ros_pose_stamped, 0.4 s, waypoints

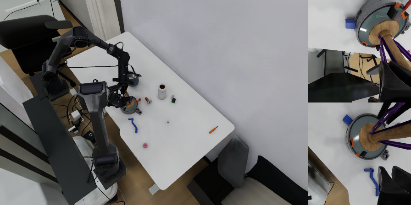R 249 -21 123, 41 3 -91, 78 -53 33, 15. L 295 57 125, -39 -42 -82, 46 -86 22, 7. Camera -2 -611 1095, 34 43 -84, 78 -62 0
right_pose: {position: {x: 0.2493, y: -0.0214, z: 0.1232}, orientation: {x: 0.853, y: 0.478, z: 0.188, w: 0.089}}
right_gripper: {position: 0.0148}
left_pose: {position: {x: 0.2946, y: 0.0566, z: 0.1255}, orientation: {x: 0.932, y: 0.203, z: -0.245, w: 0.171}}
left_gripper: {position: 0.0068}

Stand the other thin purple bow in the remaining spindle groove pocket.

right_pose: {position: {x: 0.2490, y: -0.0211, z: 0.1231}, orientation: {x: 0.853, y: 0.478, z: 0.188, w: 0.089}}
right_gripper: {position: 0.0153}
left_pose: {position: {x: 0.2949, y: 0.0515, z: 0.1263}, orientation: {x: 0.935, y: 0.192, z: -0.242, w: 0.174}}
left_gripper: {position: 0.0000}
